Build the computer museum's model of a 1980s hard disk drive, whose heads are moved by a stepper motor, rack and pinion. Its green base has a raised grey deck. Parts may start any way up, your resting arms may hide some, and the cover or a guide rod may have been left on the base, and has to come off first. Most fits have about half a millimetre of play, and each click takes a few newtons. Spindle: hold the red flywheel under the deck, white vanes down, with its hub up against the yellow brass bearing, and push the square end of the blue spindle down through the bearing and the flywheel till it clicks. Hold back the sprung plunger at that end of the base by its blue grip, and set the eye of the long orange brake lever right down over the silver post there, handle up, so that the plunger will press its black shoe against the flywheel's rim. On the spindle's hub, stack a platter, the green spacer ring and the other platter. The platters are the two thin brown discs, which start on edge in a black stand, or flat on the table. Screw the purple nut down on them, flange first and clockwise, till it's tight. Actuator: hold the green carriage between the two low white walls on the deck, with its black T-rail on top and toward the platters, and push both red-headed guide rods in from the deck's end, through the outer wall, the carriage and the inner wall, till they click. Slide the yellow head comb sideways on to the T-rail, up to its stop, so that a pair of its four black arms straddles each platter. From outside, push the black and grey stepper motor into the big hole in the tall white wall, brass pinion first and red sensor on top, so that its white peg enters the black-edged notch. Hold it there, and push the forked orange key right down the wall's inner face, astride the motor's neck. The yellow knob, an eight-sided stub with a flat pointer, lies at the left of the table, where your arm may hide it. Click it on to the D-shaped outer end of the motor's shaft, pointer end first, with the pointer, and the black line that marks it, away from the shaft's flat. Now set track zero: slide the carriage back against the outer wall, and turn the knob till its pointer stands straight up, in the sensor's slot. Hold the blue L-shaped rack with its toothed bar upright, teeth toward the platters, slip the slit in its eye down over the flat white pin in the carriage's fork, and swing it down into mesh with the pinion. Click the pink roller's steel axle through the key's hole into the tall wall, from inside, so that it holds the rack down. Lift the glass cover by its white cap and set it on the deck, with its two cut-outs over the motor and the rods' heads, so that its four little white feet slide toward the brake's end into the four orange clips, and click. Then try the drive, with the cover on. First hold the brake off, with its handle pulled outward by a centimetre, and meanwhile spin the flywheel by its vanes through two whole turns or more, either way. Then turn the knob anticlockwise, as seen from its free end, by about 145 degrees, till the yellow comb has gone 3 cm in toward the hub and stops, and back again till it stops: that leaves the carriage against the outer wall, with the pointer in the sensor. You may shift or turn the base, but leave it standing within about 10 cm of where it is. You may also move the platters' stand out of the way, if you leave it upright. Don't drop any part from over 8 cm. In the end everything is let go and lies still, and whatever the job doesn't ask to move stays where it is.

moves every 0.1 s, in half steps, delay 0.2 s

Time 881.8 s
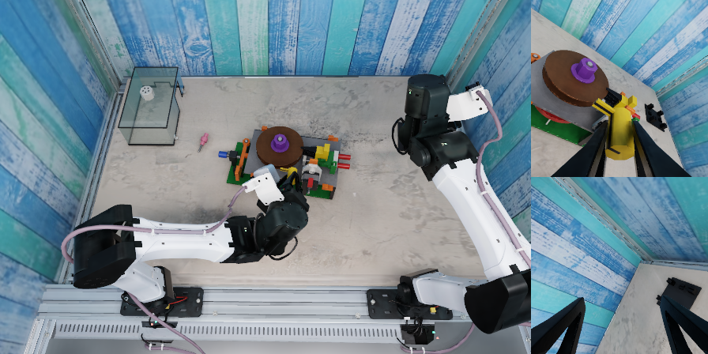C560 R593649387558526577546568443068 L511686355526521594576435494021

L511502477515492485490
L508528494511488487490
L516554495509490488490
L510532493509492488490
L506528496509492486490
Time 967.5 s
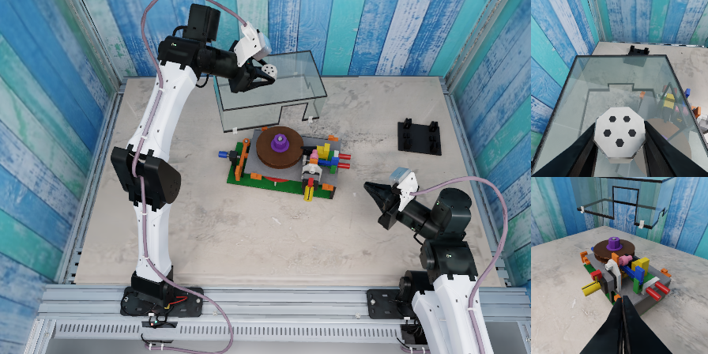C560 R552686350431519570571501570000 L501658408584550521520508402037

L552516417481540487490
L542516424479536489490
L536520430479534489490
L531520434478530491490
L529516433476528491490
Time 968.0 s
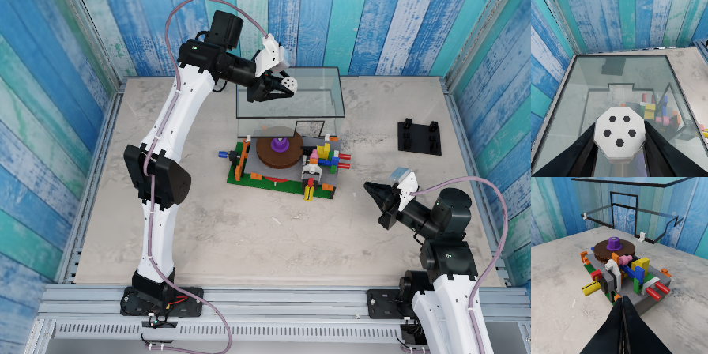C560 R552686350431519570571501570000 L512660400588547506502509400037

L525510435476528491490
L523508439477526489490
L517508443476524491490
L515502443476522491490
L517500441476522491490
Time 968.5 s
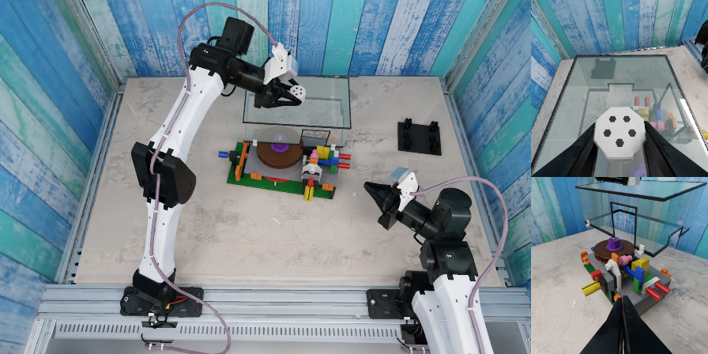C560 R552686350431519570571501570000 L516663397589546498494509401037

L517502441476522491490
L513502443476520491490
L507500446476518491490
L505498450476516493490
L502490454478516491490
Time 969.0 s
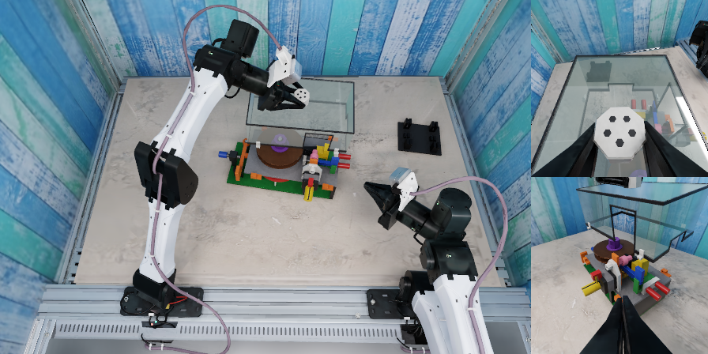C560 R552686350431519570571501570000 L518665395589546495490508401037

L502484454480516491490
L502484454480516491490
L502486456480514493490
L500490458480512493490
L500494466482510495490
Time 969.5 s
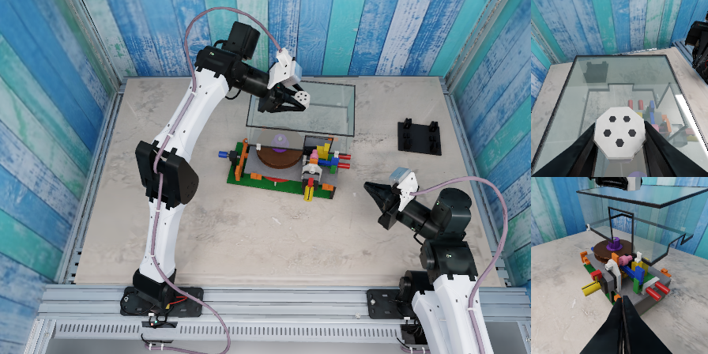C560 R552686350431519570571501570000 L519665394589544492487507401037

L499498474484506497490
L497502482488502501490
L497502490492500502490
L498502496
hold
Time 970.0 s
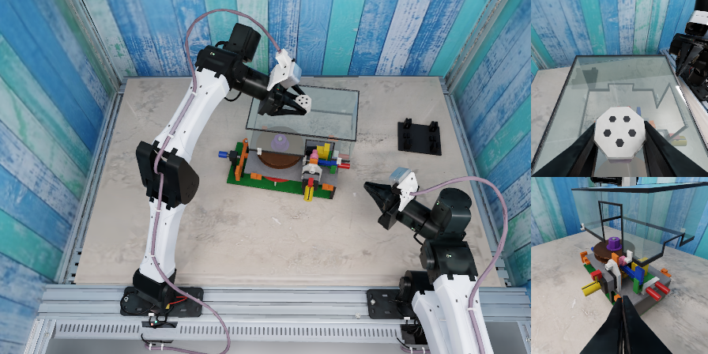C560 R552686350431519570571501570000 L519664390590541485483501401037

hold
hold
hold
L504522506506500500490
L505538510510502499490
L507540512512502497490
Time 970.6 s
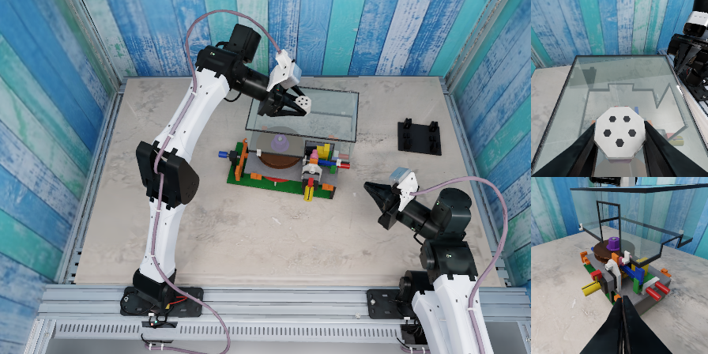C560 R552686350431519570571501570000 L519664389590541484483500402037

L504518508516502495490
L502496504520502493490
L500488500520502495490
L498484496518502495490
L498476494518502495490
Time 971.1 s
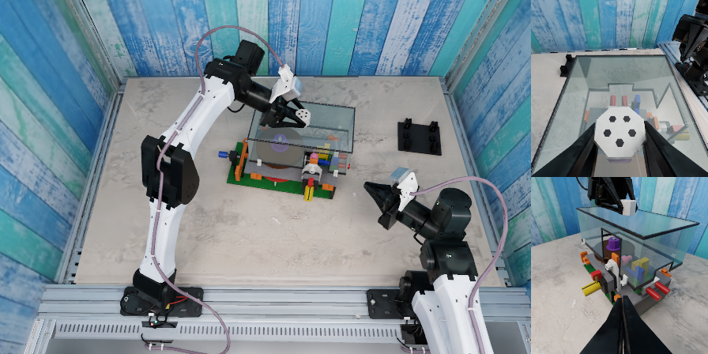C560 R552686350431519570571501570000 L520677390588543481482492402037

L498476494516502495490
L496474494516502495490
L496476492516502497490
L496476492516502497490
L496470494516502495490
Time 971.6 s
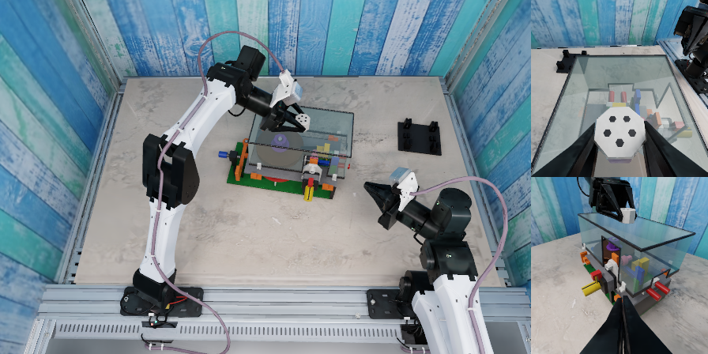C560 R552686350431519570571501570000 L520681390588543480482491402037

L496466494516500495490
L496464494516500495490
L498462494516500495490
L496460494516500495490
L498464496514500497490
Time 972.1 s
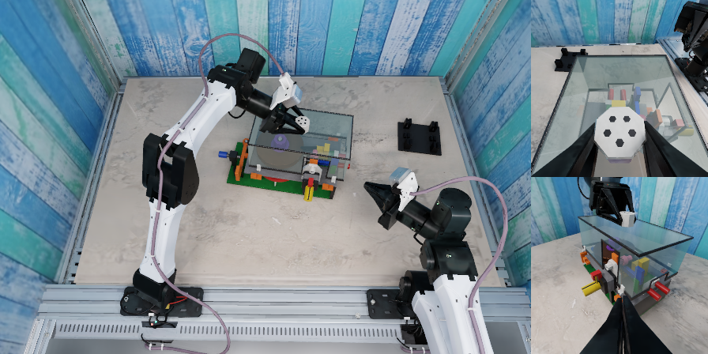C560 R552686350431519570571501570000 L520682390588543480481491402037

L498474498512500497490
L500492502506500500490
L502506504
L500512506
L500512506
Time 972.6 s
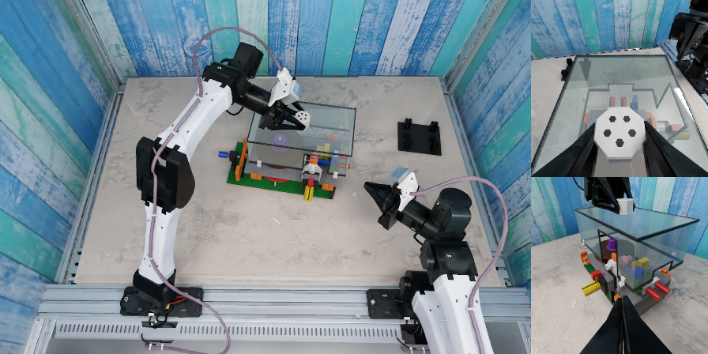C560 R552686350431519570571501570000 L519676388589542482481498402037

L500512506
L500512506
L500510506
L502510504
L502508504
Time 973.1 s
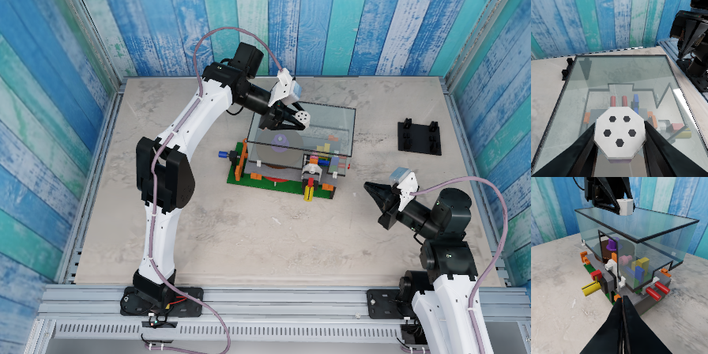C560 R552686350431519570571501570000 L519676389589542482481499402037

L502508504
L500508504
L502508504
L502508504
L500508502
L500506500
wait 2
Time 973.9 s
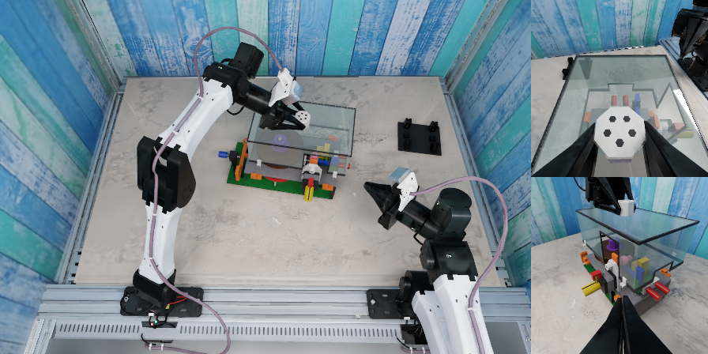C560 R552686350431519570571501570000 L520677389589543483481499402037

hold
L500510504502500498490
L502518508504498496490
L502530508
L502538506
L500530504
L500520506506500496490
L498510504508500496490
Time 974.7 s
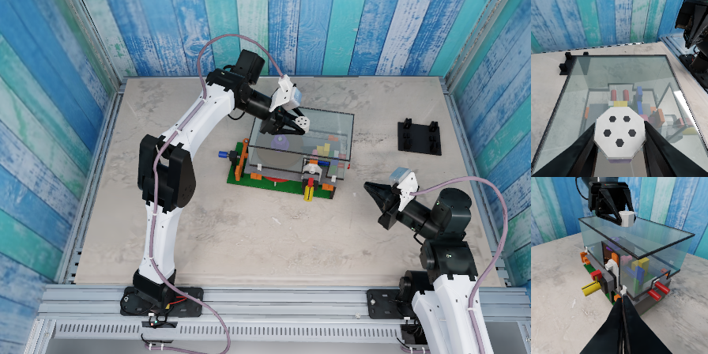C560 R552686350431519570571501570000 L520683390588543482481498402037

L498506502506500496490
L496512500
L496516496502500498490
L494514496
L494512496502500498490
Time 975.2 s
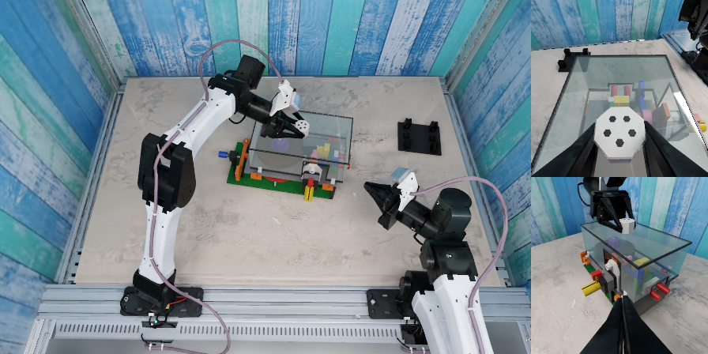C560 R552686350431519570571501570000 L520687390588543482481498402037

L494506496
L496500496
L496498498
L496496496
L494496498
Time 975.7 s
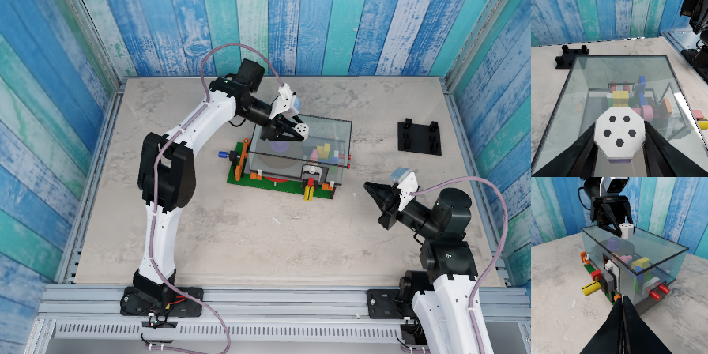C560 R552686350431519570571501570000 L520689390588543482481497402037

L496496496
L496494498
L496490496
L496486496
L498486496
L498486494
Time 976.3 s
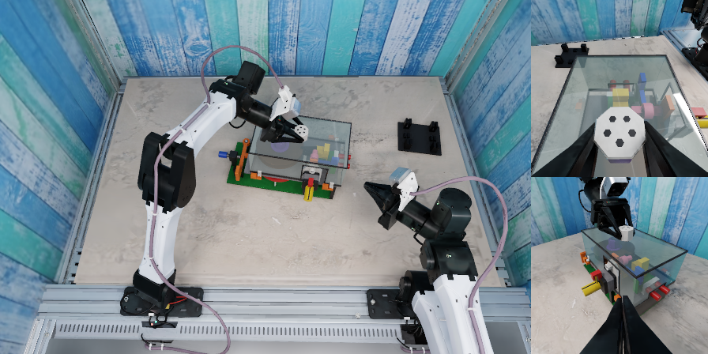C560 R552686350431519570571501570000 L520691390588543482481497402037

L498486496
L498486496
L498486496
L500488496
L500492496
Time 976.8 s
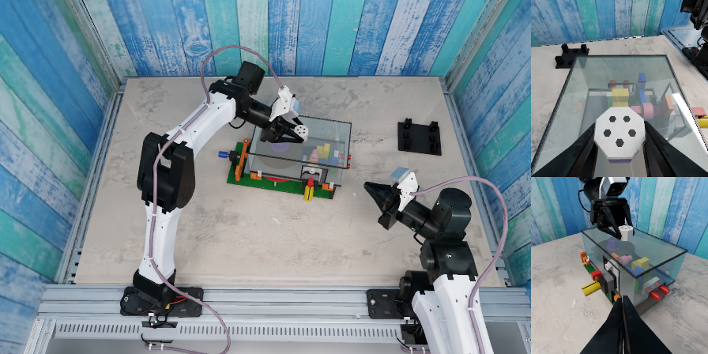C560 R552686350431519570571501570000 L520691389588543482481498402037

L500496498
hold
hold
hold
L500504500
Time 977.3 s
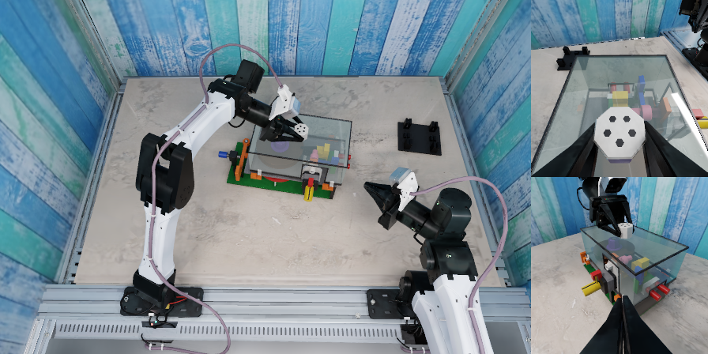C560 R552686350431519570571501570000 L519689389589543483481499402037

L500506502500498498490
L500510502
L502512502
L502512502
L500512502498500500490
L500510502
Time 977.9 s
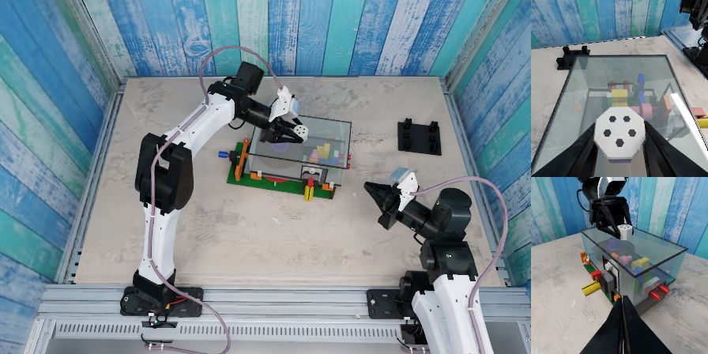C560 R552686350431519570571501570000 L519690389589543483481500402037

L502508502
L502506502
L502506502
L502506502
L502506502
L502506502
L502506502
L502506502
L502506502
L502506502
L502506502
L500506502
L500506502
L502506502
L502506502
L502506502
L502504502
L502504502
L502504502
L502504502
L500504502
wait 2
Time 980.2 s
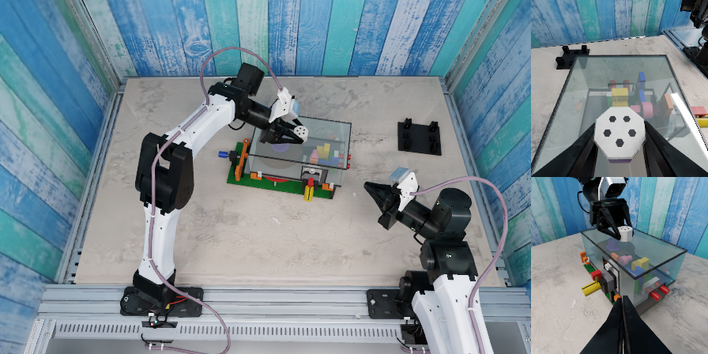C560 R552686350431519570571501570000 L520691389589543483481499402037

hold
L496502502
L494504504498498500490
L490504505
L488504505
L486504505
L486506507
L488506505
L488508505
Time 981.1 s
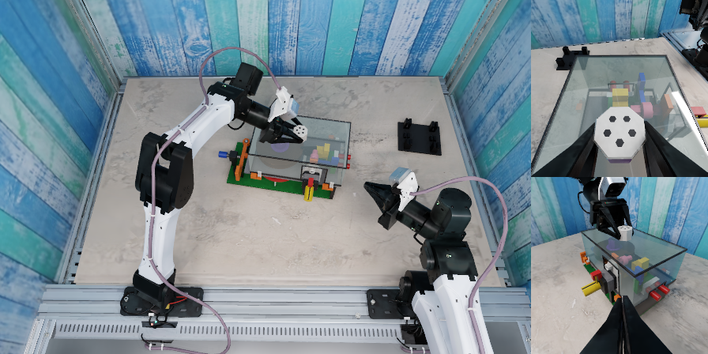C560 R552686350431519570571501570000 L519691389589541482481499402037

L490508503
L490508503
L490508503
L490508503
L492508504
L494508504
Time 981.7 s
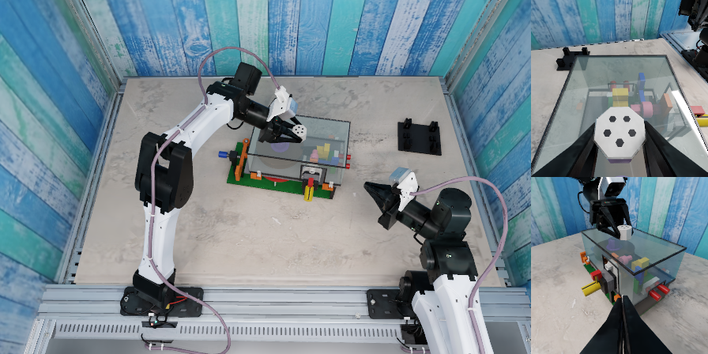C560 R552686350431519570571501570000 L518691390589541482481499402037

L494508504
L496508504
L496506504
L496506504
L496506504
L496506504
L496506504
L496506504
L496506504
L496506504
L496506502
L502514504500496506490
L504520504497494510490
L506524504497494512490
L504530504495494512490
L504536504495492514490
L502542502493492516490
L502548502493492518490
L500548502493492518490
L500546502493494518490
L502546502493494518490
L502546502493492518490
L500546502493492516490
L500546502493492516490
L500544500493494516490
